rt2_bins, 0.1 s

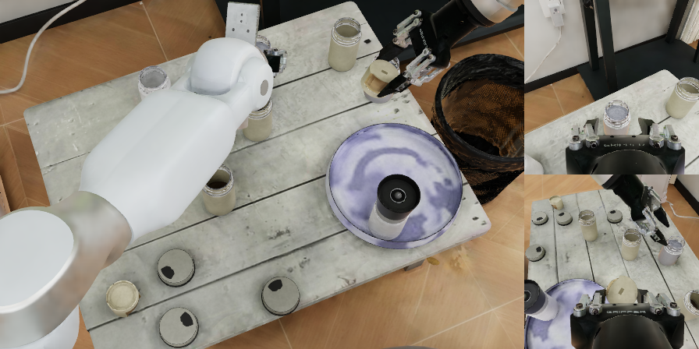R 572 -225 477, 16 57 -81, 97 -26 0, 46. L 732 -94 419, 61 -36 -71, -51 -86 0, 62. Camera 123 156 1265, 42 -18 -89, -39 -92 0

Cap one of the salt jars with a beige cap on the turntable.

0 128 128 128 128 128 128 253 129 127 125 128 128 128 72
